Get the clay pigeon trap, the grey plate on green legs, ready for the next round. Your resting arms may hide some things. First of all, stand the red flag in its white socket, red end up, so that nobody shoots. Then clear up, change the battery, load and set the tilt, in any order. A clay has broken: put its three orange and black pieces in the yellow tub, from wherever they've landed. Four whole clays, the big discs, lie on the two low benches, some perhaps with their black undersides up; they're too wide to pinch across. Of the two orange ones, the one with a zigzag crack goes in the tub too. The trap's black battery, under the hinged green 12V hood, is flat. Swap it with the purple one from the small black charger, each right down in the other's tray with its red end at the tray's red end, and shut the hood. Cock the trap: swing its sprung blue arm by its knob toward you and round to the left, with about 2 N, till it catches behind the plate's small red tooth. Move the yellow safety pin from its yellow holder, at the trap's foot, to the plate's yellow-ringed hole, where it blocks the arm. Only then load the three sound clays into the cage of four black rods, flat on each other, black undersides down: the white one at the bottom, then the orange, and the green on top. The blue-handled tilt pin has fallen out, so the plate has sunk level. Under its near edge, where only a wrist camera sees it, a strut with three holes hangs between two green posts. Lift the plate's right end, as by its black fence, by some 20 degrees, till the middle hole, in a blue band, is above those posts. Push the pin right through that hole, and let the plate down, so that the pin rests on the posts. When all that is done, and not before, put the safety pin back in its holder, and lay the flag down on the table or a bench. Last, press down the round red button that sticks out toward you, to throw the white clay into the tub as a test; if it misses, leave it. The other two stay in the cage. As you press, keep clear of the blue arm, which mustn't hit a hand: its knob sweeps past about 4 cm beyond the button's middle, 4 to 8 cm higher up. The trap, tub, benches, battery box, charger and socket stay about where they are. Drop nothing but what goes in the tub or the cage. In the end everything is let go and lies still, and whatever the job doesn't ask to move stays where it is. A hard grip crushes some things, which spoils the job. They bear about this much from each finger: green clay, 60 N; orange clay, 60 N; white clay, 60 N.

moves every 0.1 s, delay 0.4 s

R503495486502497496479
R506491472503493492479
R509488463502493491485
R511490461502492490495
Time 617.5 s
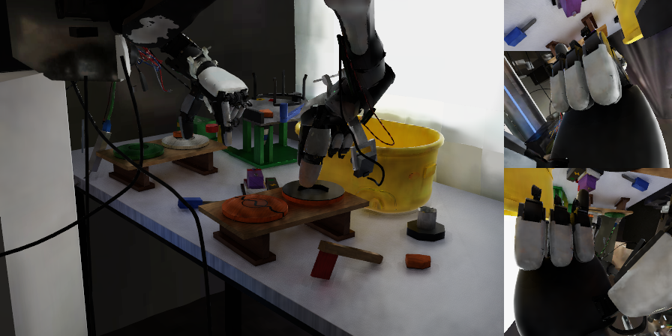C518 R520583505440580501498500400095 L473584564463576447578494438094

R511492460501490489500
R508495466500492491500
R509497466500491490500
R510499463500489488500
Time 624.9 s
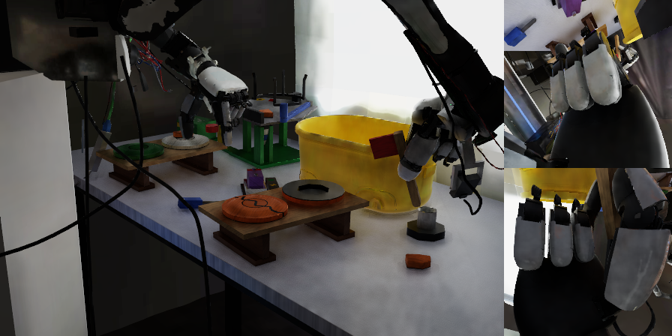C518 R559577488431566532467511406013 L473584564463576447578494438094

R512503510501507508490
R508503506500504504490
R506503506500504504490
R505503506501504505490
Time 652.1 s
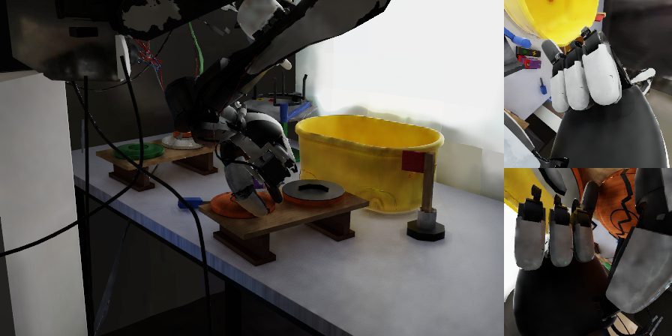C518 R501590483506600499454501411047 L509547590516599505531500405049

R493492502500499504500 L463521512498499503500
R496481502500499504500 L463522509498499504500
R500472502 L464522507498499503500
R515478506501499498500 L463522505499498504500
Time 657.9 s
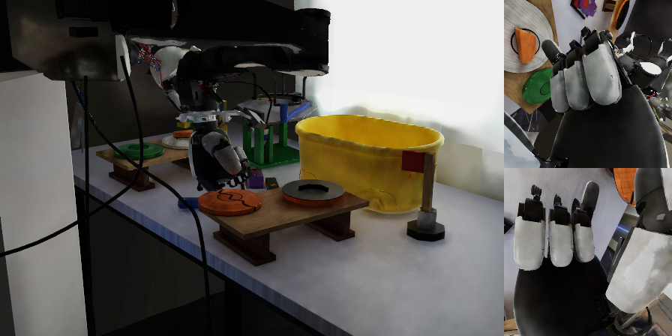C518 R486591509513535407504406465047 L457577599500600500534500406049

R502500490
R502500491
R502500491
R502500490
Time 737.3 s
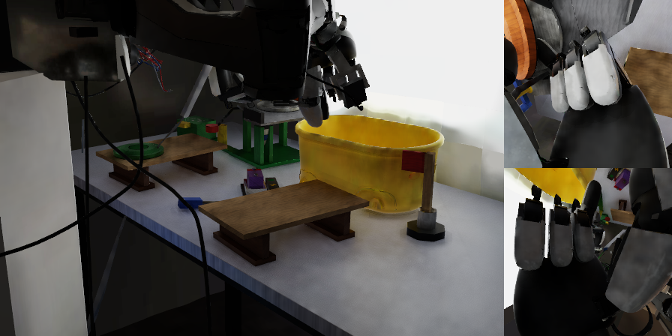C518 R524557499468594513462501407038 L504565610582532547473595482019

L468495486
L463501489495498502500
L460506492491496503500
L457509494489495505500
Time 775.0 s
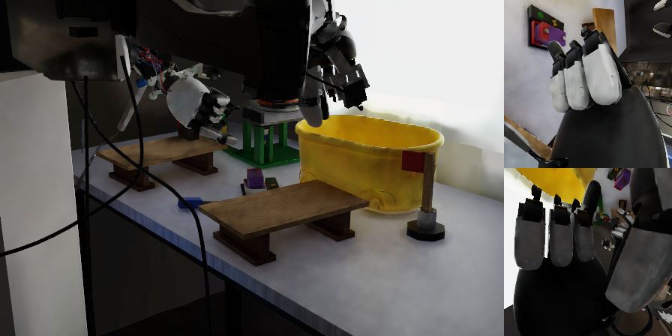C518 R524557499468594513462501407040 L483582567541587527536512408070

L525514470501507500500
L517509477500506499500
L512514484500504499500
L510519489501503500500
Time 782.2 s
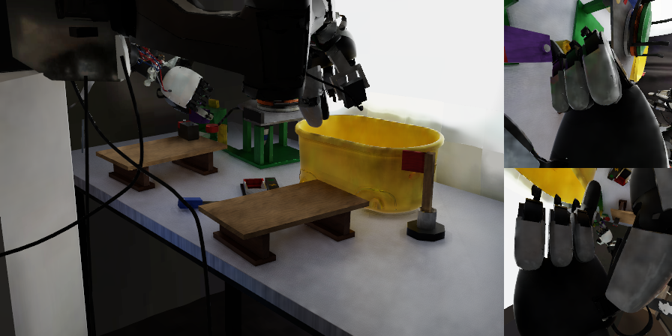C518 R524557499468594513462501407040 L459589648517591538578511439054

L498505508
L498505507502499499490
L499505506
L499505506502499499490
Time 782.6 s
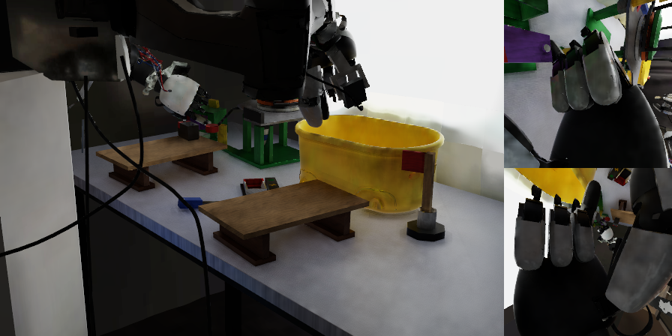C518 R524557499468594513462501407040 L458594653517589541580512441054

L499504506
L499503503
hold
hold
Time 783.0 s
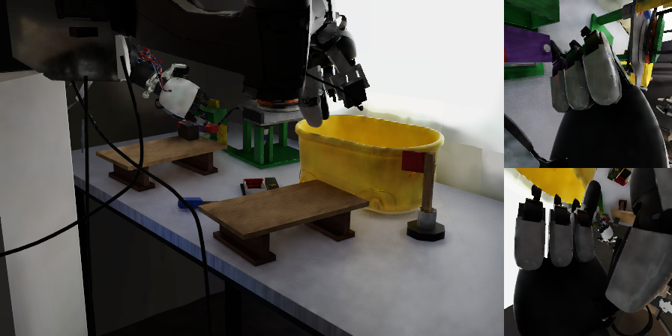C518 R524557499468594513462501407040 L457595655518588543581512442054

L500498501
L500498502
L500498501
hold
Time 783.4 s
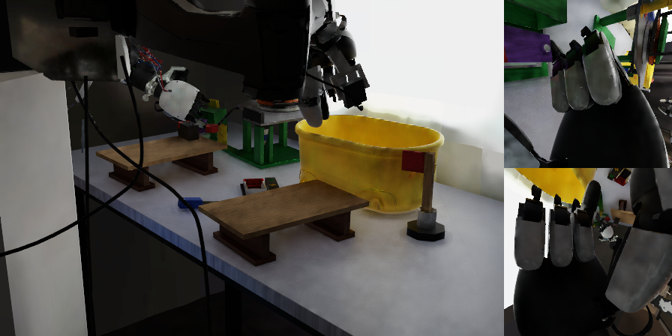C518 R524557499468594513462501407040 L457597656518588544581512443054

hold
hold
hold
hold
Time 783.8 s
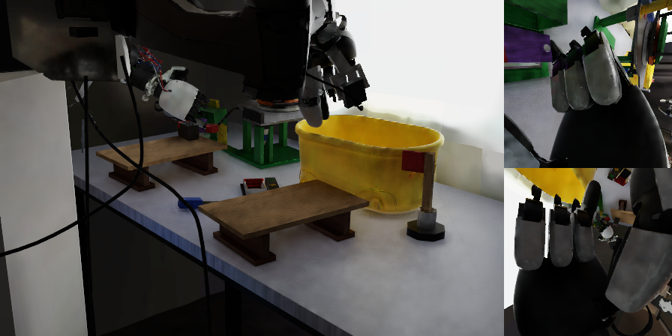C518 R524557499468594513462501407040 L457596656518588544581512443054

L501502500
L501505500501501501490
L500508500
L500510499
L500512499
L500512499
L500511499
L499509499
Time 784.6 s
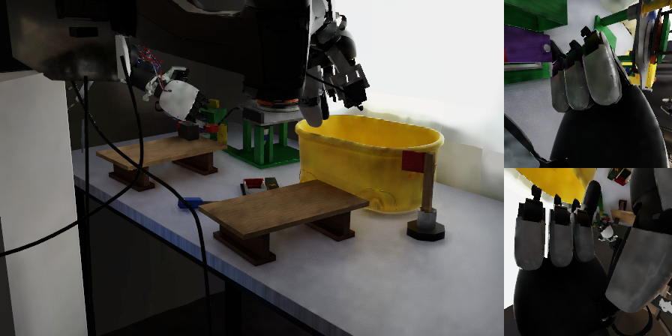C518 R524557499468594513462501407040 L457597657518587545580514442054

L499507499
L500505499
L500503499
L500503499
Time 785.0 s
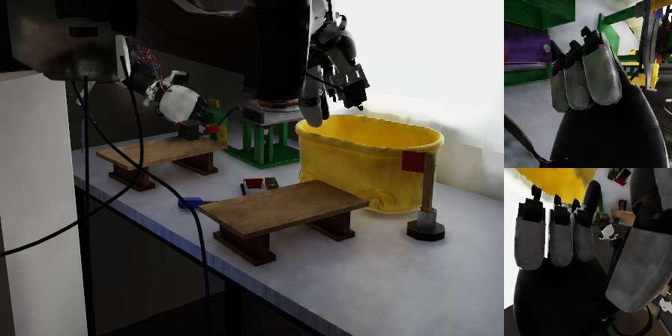C518 R524557499468594513462501407040 L457600656518588545580514442054

L500502500
hold
L500502500
hold
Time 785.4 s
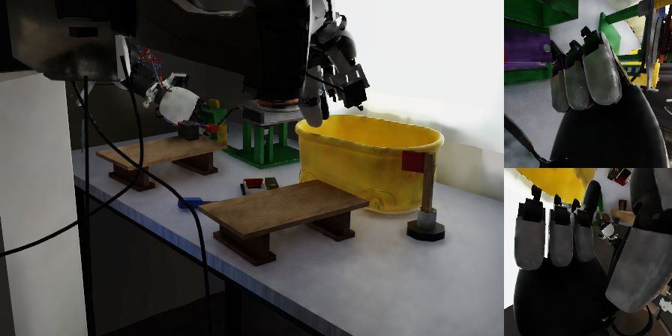C518 R524557499468594513462501407040 L457601656518588545580514442054

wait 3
L499501499500500500518
L500501499500500500518
L500500500500500500515
L500499500500500500509
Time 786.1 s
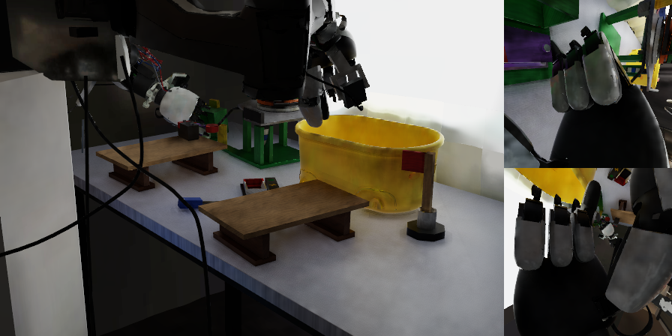C518 R524557499468594513462501407040 L457601656518588545580514442054

L500484500500500500506
L500469500500500500505
L497453501500500502505
L496443502501500503505
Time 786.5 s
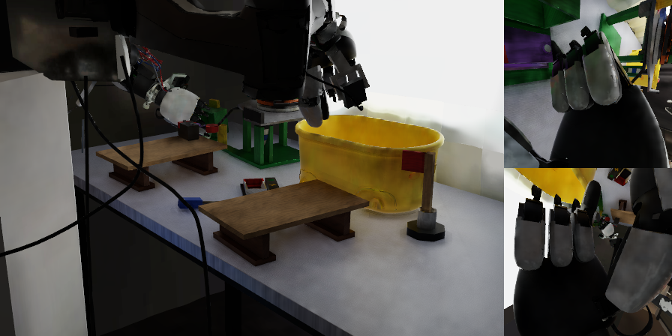C518 R524557499468594513462501407040 L457601657518587545581514442060

L504438511504497504505
L512437519506495505500
L516450529508492504500
L517462535511491503500
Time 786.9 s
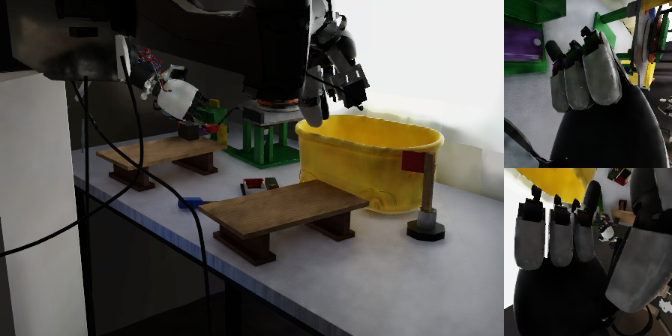C518 R524557499468594513462501407040 L455594655516589543581514443061

L514474533511491502500
L512489533511490502500
L512497536512488502500
L509501527509490501500
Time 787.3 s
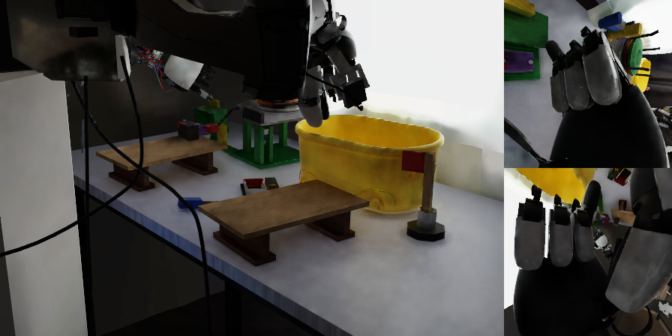C518 R524557499468594513462501407040 L459575662507586550584522451062

L506516513505495501500
L504529506503497501500
L500534500500498502500
L497533494497499502500
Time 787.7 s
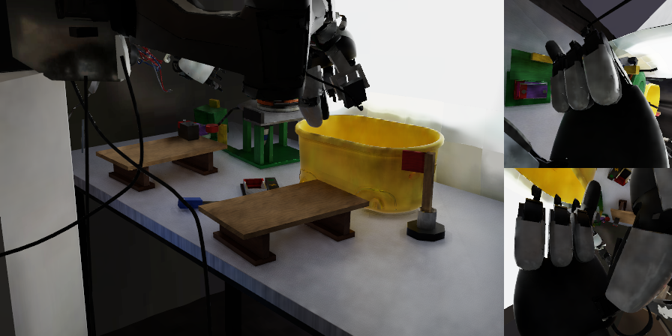C518 R524557499468594513462501407040 L463571675496578562589531467062

L488515484493500504500
L478503476489500507500
L471500469486501511500
L470501467485502512500
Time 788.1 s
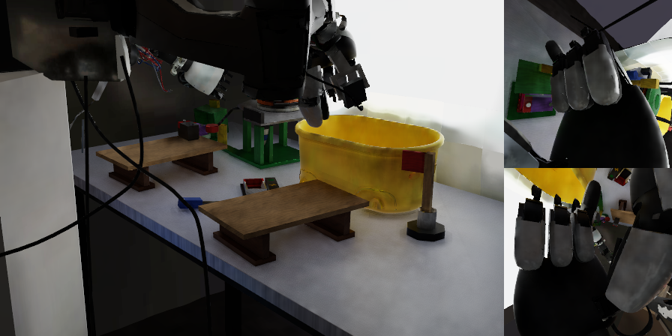C518 R524557499468594513462501407040 L464578678492576564591532473062

L470506468485503511500
L472510469486503510500
L482508480491501507500
L487508485496501503500
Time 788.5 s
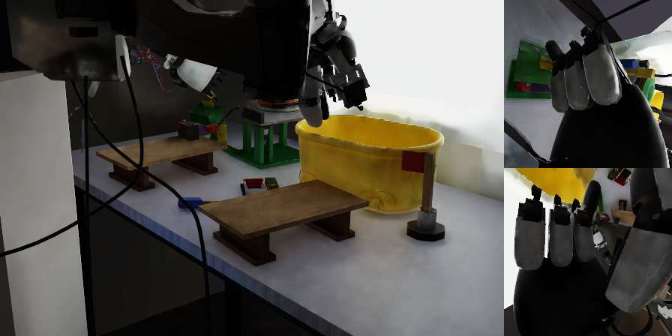C518 R524557499468594513462501407040 L457578671487583554589534470062

L488508486
L486511484498500501500
L489509487497499502500
L492508490
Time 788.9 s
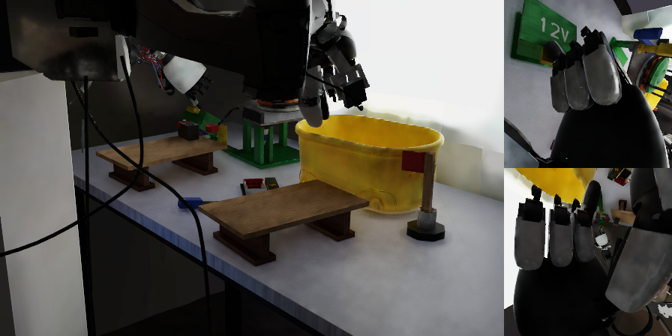C518 R524557499468594513462501407040 L448581662478588541584538463062

L494507493
L495507494
L495506494
L495506494
